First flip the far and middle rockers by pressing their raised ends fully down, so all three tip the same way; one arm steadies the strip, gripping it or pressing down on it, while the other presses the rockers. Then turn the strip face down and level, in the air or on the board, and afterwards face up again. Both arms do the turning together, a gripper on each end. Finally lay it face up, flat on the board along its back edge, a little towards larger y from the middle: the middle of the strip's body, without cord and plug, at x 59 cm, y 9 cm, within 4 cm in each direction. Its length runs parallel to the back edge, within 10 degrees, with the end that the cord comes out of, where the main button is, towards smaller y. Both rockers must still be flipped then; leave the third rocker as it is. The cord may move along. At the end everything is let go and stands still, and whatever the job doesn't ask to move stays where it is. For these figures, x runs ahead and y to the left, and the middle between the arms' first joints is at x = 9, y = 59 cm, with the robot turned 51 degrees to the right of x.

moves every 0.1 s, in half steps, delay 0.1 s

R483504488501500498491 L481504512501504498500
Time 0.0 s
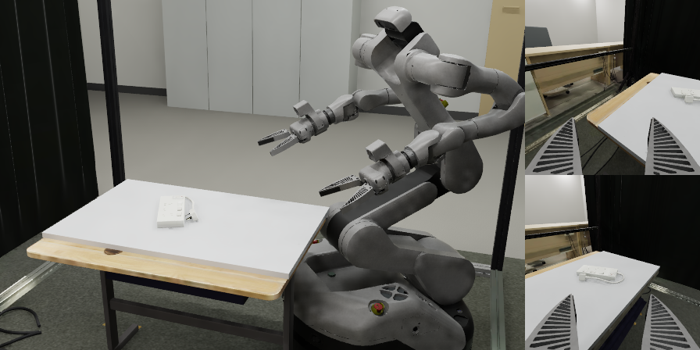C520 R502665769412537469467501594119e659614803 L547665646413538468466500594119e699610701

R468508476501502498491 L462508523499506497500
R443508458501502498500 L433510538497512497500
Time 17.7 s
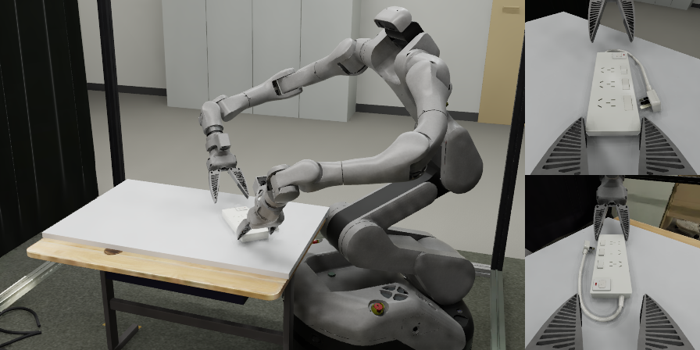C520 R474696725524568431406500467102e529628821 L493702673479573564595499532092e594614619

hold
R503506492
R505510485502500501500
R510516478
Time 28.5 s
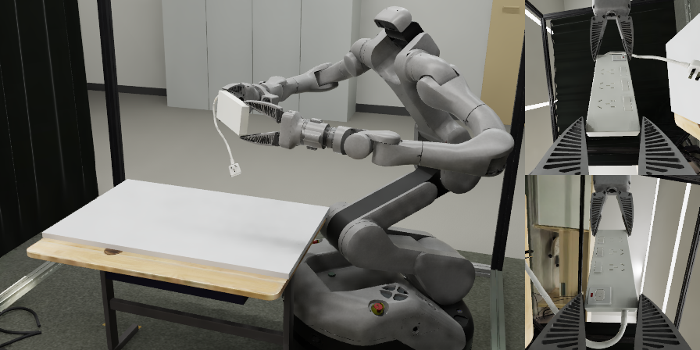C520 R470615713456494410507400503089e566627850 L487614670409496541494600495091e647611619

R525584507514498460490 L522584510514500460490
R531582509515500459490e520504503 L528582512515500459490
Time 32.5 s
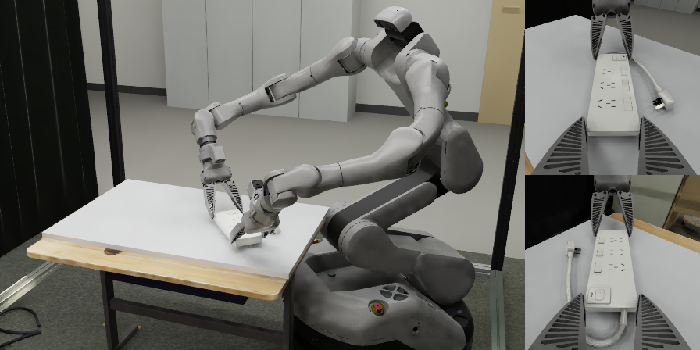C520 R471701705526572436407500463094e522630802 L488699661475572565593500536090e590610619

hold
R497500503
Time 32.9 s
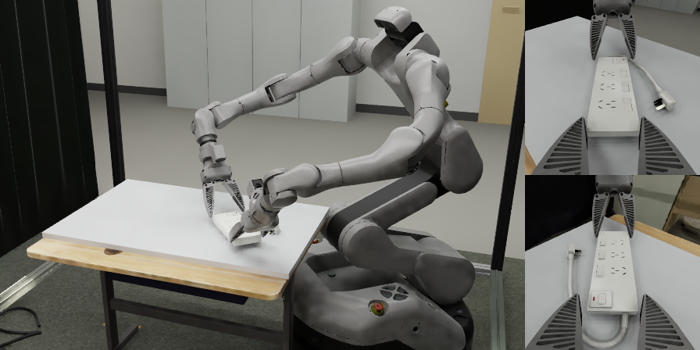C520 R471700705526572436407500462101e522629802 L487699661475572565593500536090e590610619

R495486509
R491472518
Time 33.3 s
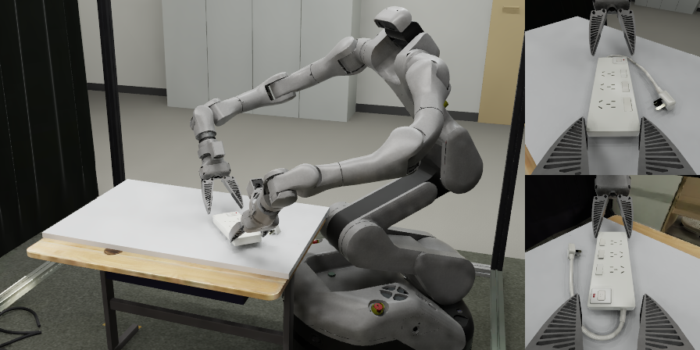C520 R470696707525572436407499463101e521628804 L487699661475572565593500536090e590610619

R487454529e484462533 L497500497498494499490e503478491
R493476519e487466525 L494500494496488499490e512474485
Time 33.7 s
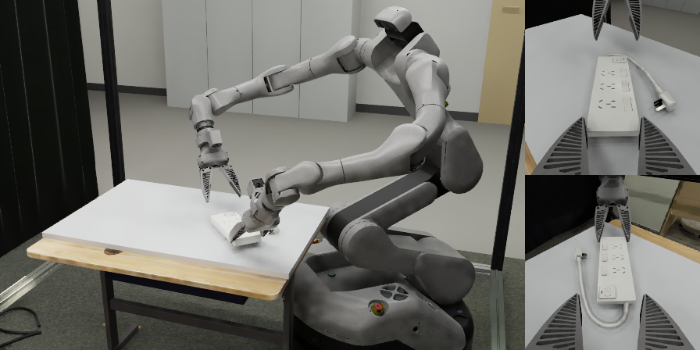C520 R468689712526572436407500463101e520622810 L486699661471572563591500542090e591607617

R501478515 L481504481496466499490
R502478518 L479506482496462499490
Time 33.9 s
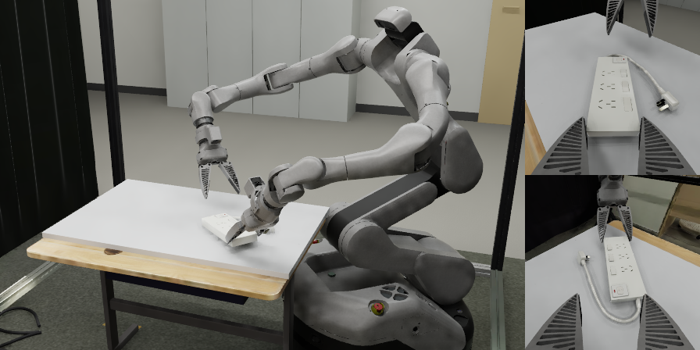C520 R468687714525572436407499463101e519621811 L484698659465573559586500551090e595606616

R502478518e494472523 L481510482499462497490
R504480518e494468528 L480512484499462497490
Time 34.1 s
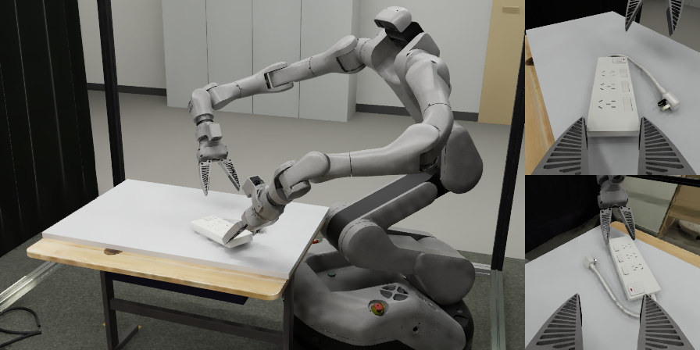C520 R469685715526572436407500463101e519620813 L481698658457573553578500563090e599606615

R496474518 L478512486497462497490
R503478516 L477512487497464497490
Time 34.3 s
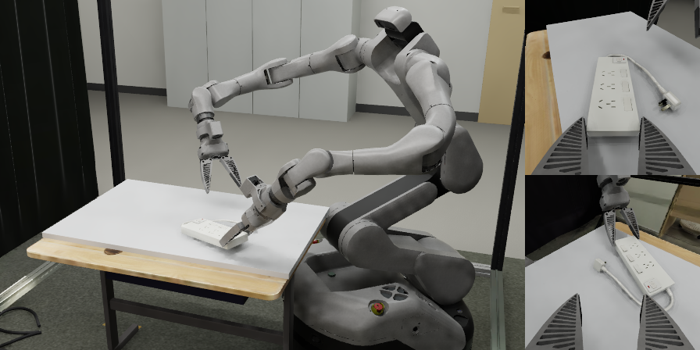C520 R469683717526572436407500463101e519617816 L478698656451574546568500573090e601607614

R512486519 L474512491498464499490
R512486519 L472512494500464500490
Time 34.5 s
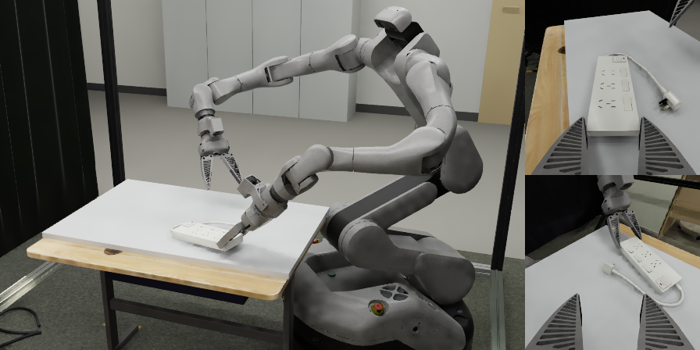C520 R469681719526572436407499462101e519616818 L475698654445574538558500582090e602609615

R516490521e506476532 L475514498501468498490
R520494522e509474535 L478512501500472500490
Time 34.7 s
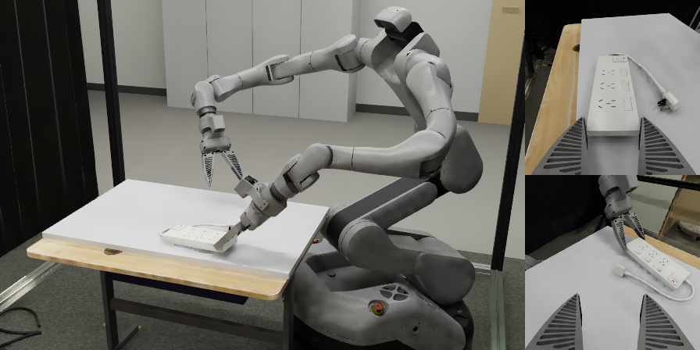C520 R471680720526572436407500463101e520614821 L472699653440574531547500589090e602612616

R513484522 L484510503500482500490
R521488518 L492512505500488500490
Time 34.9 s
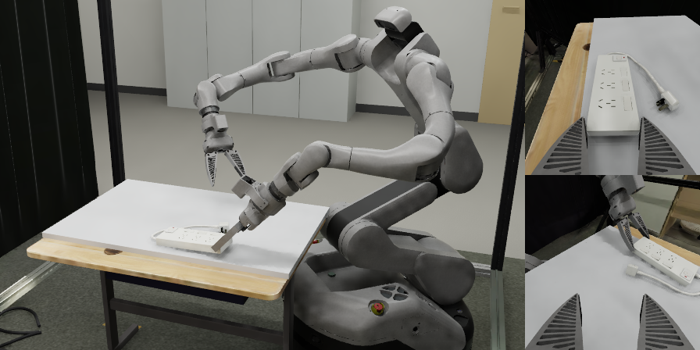C520 R473679722526572436407500463101e521612824 L470699653438574526538500592089e602615617

R517500512 L494510500501494503490e507524509
R508504507 L500512500502498505490
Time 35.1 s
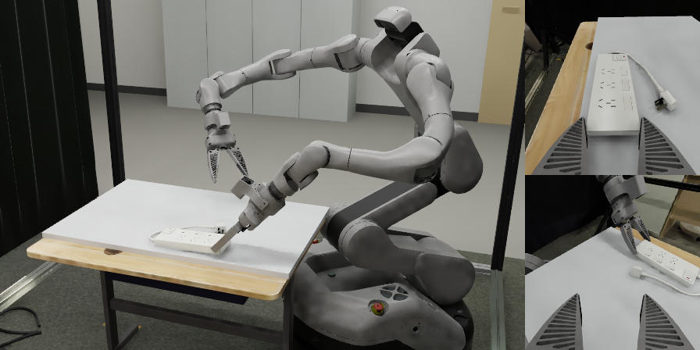C520 R475678724525572436407499463101e522611827 L469700653437574523535500594089e602617618

R503504503 L503514503
R504504501 L500512500501500504490
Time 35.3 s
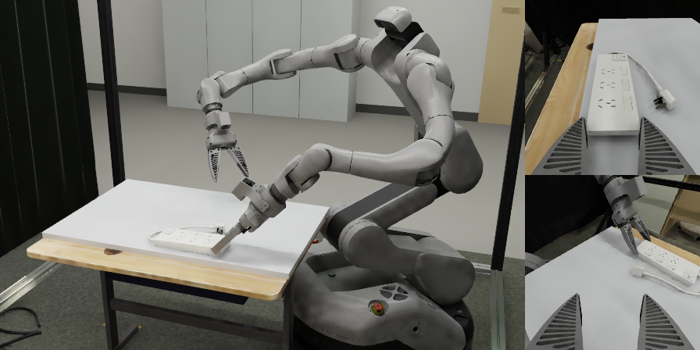C520 R475678724525572436407499463101e523611827 L469701654436573524535500594089e603619619

R504504501e495486502 L498508495
R504504501e495482502 L499506496
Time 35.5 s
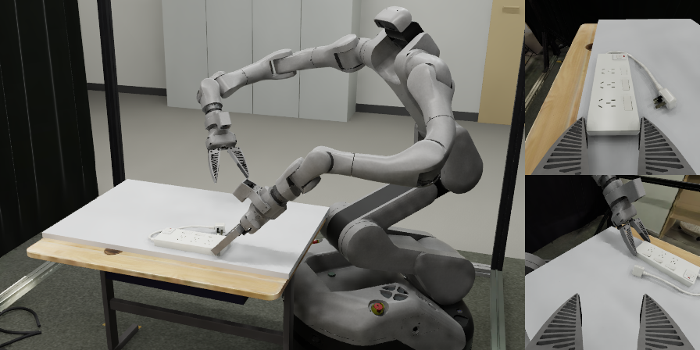C520 R476679724526572436407500463101e523611827 L469702654435572524535500594089e604620619

R490488498 L499504496
L499504496
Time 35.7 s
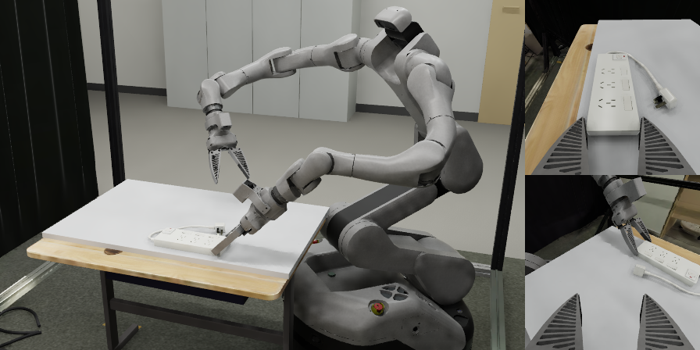C520 R475678724525572436407499463101e522609828 L469702654434571525535500594089e604620619

R504504501 L499504496
R504504501 L499502496
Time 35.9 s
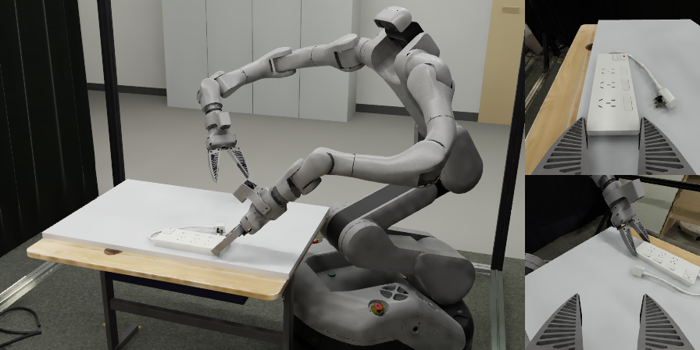C520 R475678724525572436407499463101e522609828 L469702654434571524535500594089e604620619

L499502496
L499502496
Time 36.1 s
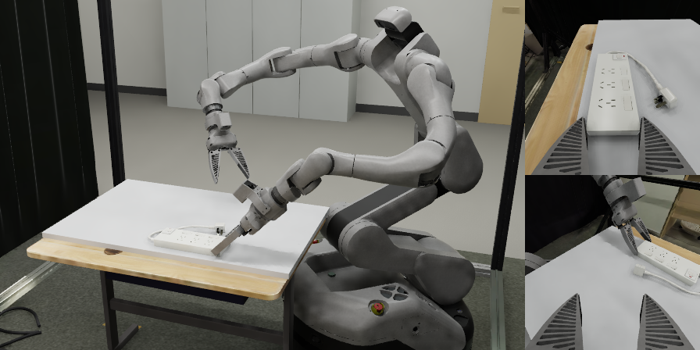C520 R475678724525572436407500463101e522609828 L469702654434571524535500594089e604620619

hold
hold
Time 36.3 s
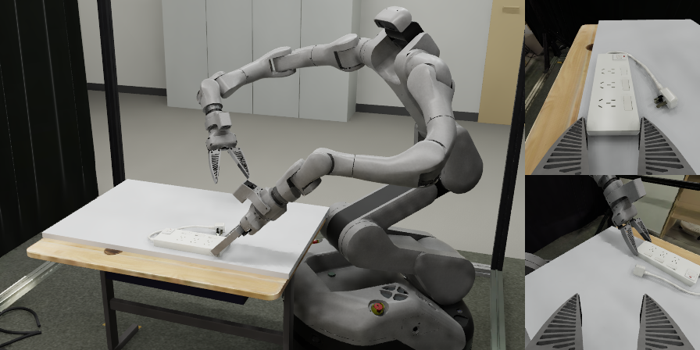C520 R475678724525572436407499463101e522609828 L469702654434571524535500594089e604620619

hold
L501502498500500500516
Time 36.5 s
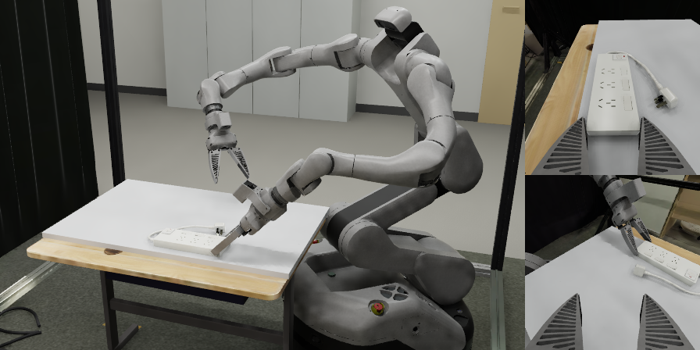C520 R475678724525572436407499463101e522609828 L469702654434571524535500594089e604620619

L501502498500500500516
L502502501500500500515
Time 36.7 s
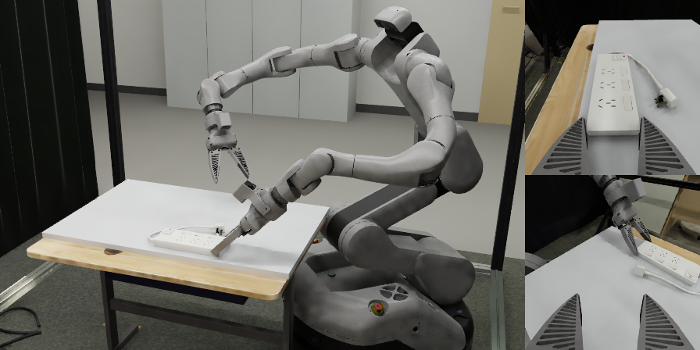C520 R475678724525572436407499463101e522609828 L469702653434571524535500594095e604620619

hold
hold
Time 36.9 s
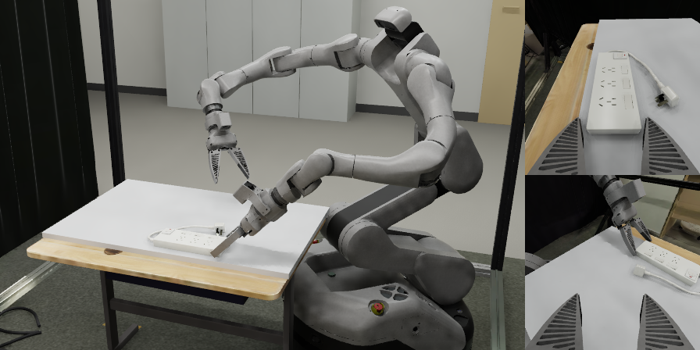C520 R475678724525572436407500463101e522609828 L469703653434571524535501594103e605620619

L499496504
L499496502
L507484498
L517472495
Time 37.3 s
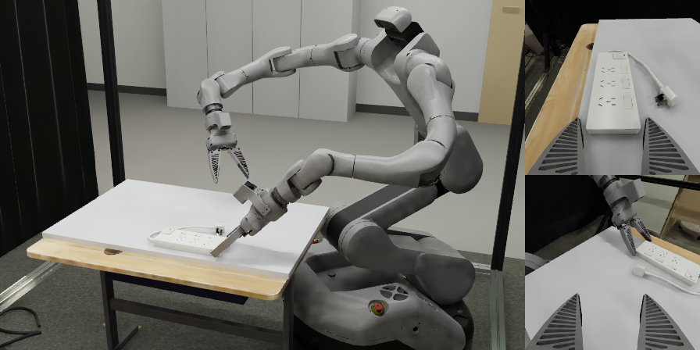C520 R475678724525572436407500463101e522609828 L469702653434571524535500594103e605620619

L534456487
L547442483
